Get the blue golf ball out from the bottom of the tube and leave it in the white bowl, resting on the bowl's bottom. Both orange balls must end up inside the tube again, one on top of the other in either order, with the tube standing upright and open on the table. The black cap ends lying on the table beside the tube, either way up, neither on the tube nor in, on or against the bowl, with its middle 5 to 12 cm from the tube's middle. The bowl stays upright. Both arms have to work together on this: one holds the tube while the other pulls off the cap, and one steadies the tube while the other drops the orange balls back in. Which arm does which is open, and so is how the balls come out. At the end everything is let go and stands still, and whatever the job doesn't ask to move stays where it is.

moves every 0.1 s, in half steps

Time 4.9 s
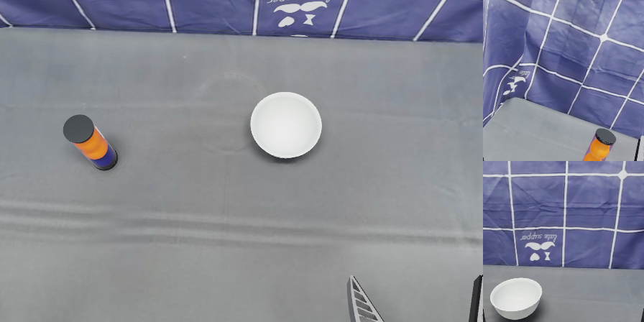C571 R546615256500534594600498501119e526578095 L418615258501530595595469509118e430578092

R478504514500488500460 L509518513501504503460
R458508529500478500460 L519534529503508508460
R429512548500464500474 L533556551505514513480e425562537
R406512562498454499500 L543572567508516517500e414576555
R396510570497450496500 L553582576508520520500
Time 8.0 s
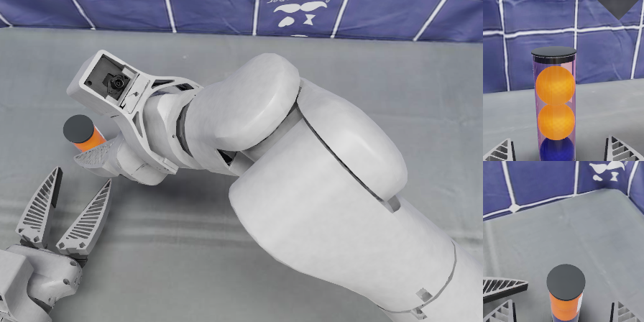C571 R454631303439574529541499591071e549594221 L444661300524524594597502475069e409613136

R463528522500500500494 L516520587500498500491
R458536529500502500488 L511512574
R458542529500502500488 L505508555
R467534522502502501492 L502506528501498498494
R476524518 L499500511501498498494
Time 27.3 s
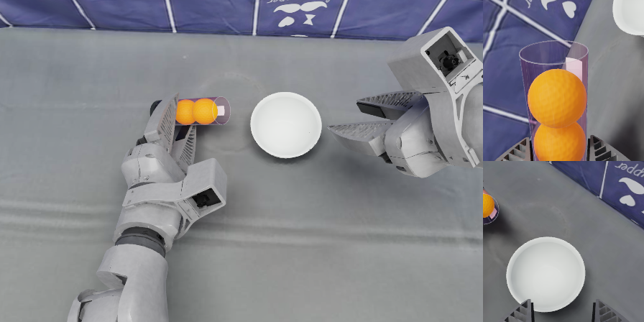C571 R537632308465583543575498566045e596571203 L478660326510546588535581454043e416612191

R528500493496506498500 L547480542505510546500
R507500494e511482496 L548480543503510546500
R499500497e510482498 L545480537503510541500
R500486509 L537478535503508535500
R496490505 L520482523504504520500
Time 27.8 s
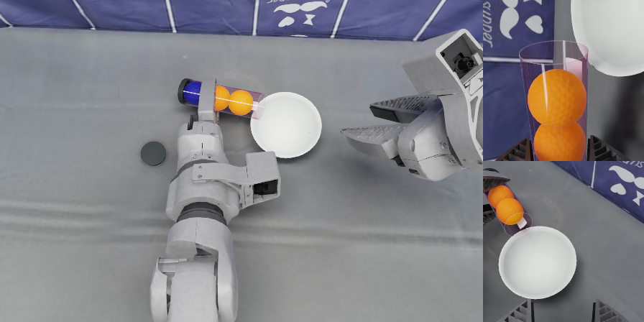C571 R540633308467584542577498564045e597569202 L488659333501548588501588452043e428603209

R495496502 L508482515504500506500
R496498500 L502490505
R496498500 L504492502e503504495
L504492502
L507498499
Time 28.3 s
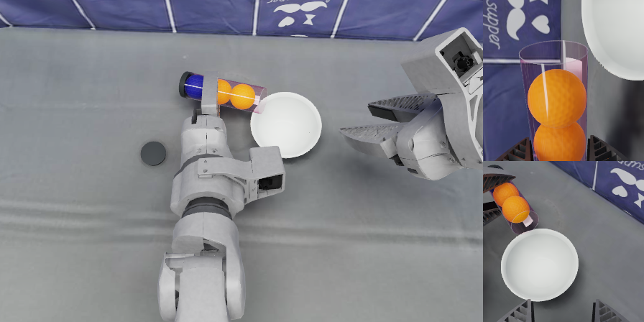C571 R539632308466584542577499564045e597569203 L489657334500547588499588453043e430602210

L504498502
hold
hold
hold
hold
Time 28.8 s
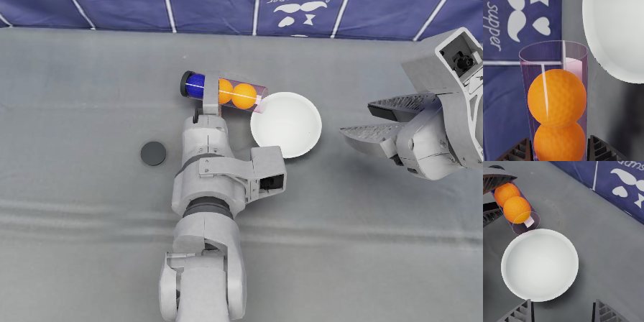C571 R539632308466584542577499564045e597569203 L489657334500547588499588453043e431602211

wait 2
L502500501504500511500
L505502503509500524500
L507496503510500527500
L506488505509500524500
L502484505509500522500
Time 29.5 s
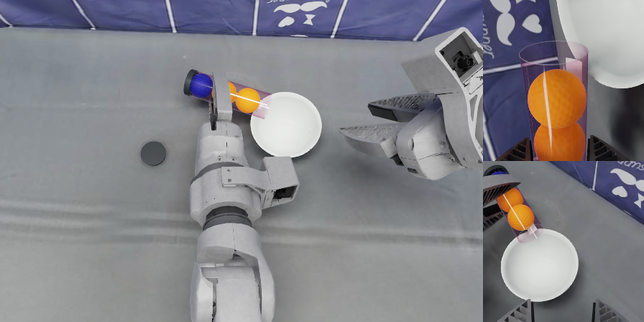C571 R539632308466584542577499564045e597569203 L490657334492540591481589459043e439599212

L500484504508498521500e537490496
L501482503507498519500e536492495
L510494494503500517500
L504490497505500513500
L499480502505500509500
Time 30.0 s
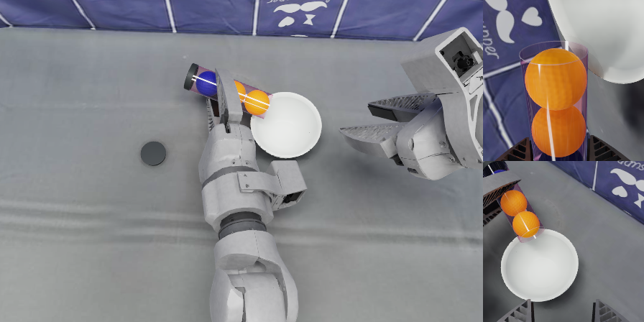C571 R539632308466584542577499564045e597569203 L490654334486534593468587463043e447597212

L501478503504500506500
L497480505
L496486503
L498492504
L496496503
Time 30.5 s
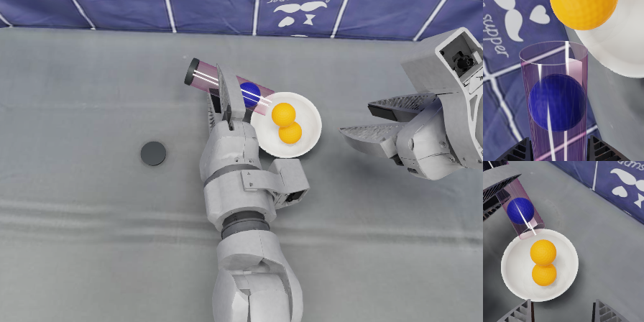C571 R539632308466584542577499564045e597569203 L491651334486533593466587464042e447596212

L497496501
hold
L497498501
hold
hold
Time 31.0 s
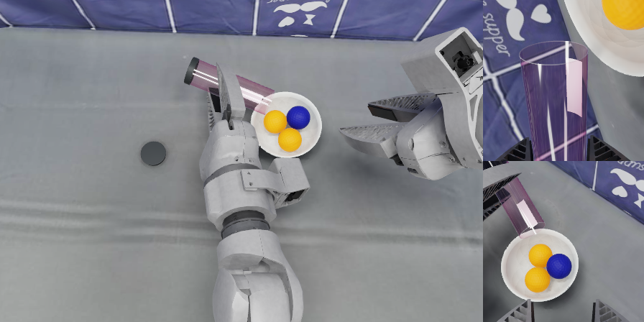C571 R539632308466584542577499564045e597569203 L491651335485532593466587464042e447596212

hold
hold
hold
L488498501494500484500
L474496503489498466500
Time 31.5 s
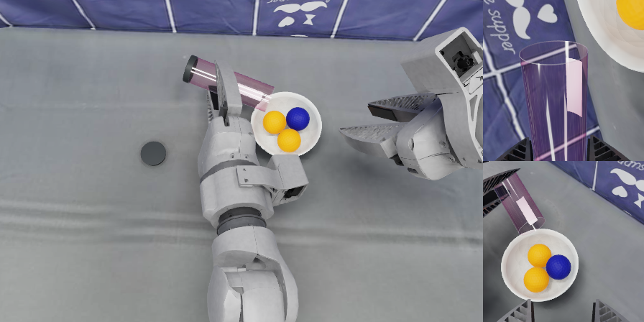C571 R539632308466584542577499564045e597569203 L489649335488535593474589463042e443598212

L456504495491494454500
L455512483493494450500
L454518471493492450500e433560426
L450520465494490451500e448558409
Re507486499 L459530456495490449500
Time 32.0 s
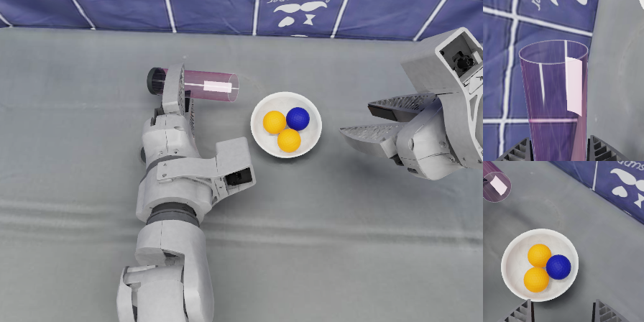C571 R539633307466584542576499564045e597568203 L477650332498542591519589459042e424609199

Re507486499 L458528458495488449500
R505488509 L457522460495488449500
L459520461495490449500
R500508496 L456518462497490450500
R499506497 L456516462497488450500
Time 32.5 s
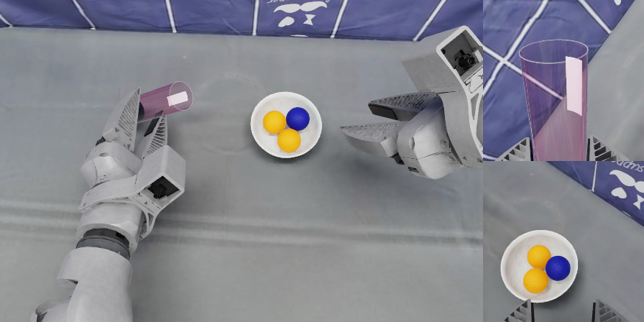C571 R539632308466584542577498564045e598567202 L465654325507544590557572461042e417617179

R489518499493514497500 L458516462495488449500
R479528503486528491500 L460514463496488447500
R462540495481532489500e433534572 L457512464498488448500
R454550489477536487500e435514571 L457512464498488448500
R460540505479544483500e436498574 L459512465498488448500
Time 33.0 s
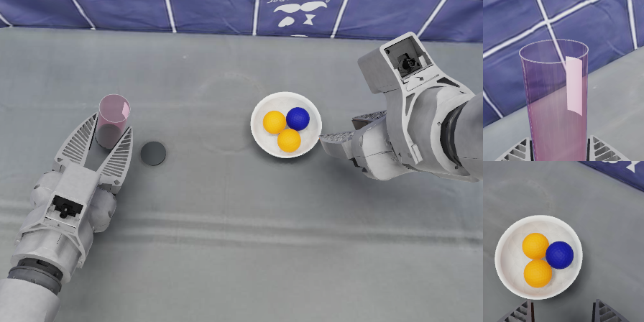C571 R534641307481590538589500546045e587572214 L451657316517540590590532469042e416618157

R459538512477550483500e441470578 L459512465498488448500
R448546515475552482500e445430589 L470530475497490454500
R449536529481550480500e439400595 L484546483498492462500
R459514545492538485500e443418579 L495544491499496479500
R466498553501526489500e446444558 L500534496499498493500
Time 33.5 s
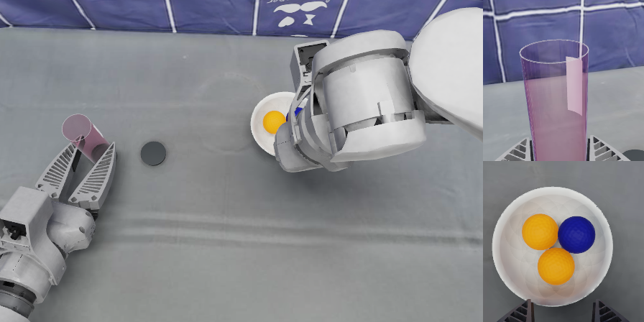C571 R523655307501597524598494517045e576563229 L446665312522535591597503475042e419617149

R476482542506510496500 L503516499e488500501
R489490515 L500504500e488500501
L499506497
L499506497
L499506497
L499506497
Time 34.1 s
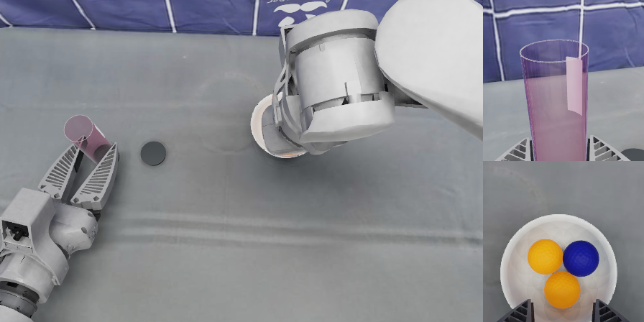C571 R520653311503596526599493515045e573560232 L446665313522535591597502476042e418617149

L499504497
L499504497
R497514505501502498500 L499504497
R496526514504504497500 L499504497
R497534512 L499504497
R498536504e495490506 L499504497
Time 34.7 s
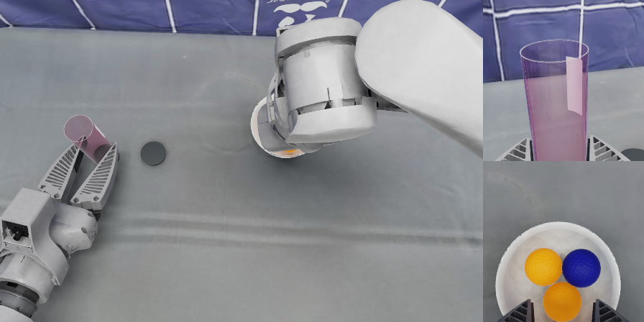C571 R520658312505596527599491513045e571562233 L446665313522535591597502476042e418617149

R501536503e497482507 L499504497
R495514520 L499504497
R497518516 L499504497
R500526509
R500528500e494492504
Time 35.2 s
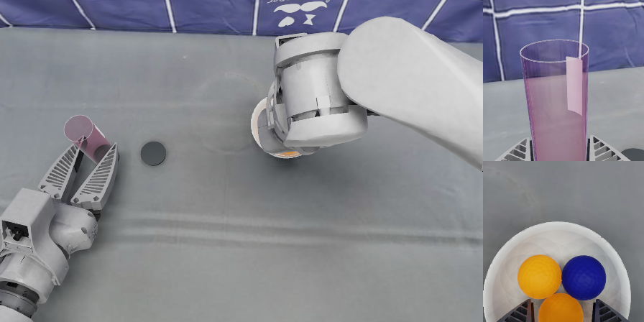C571 R521665314505596527599491512045e569560234 L446665313522535591597502476042e418617149

R500524500e495488506
R494500513
R496498505
R497500501500500500495
R498498499500500500495
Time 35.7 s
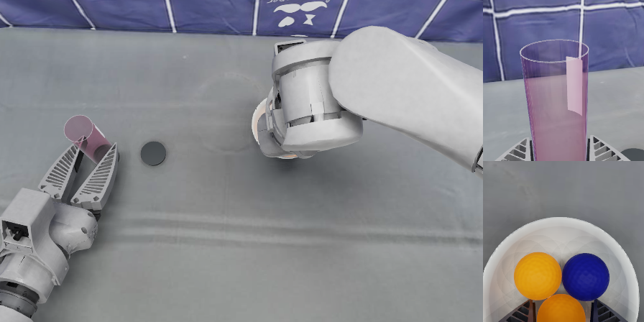C571 R520666315505596527599492512041e568559235 L446665313522535591597502476042e418617149

R498498499500500500492
R500500500500500500492
R500500500500500500492
R500500500500500500492e504490502
R500500500500500500495e504490502
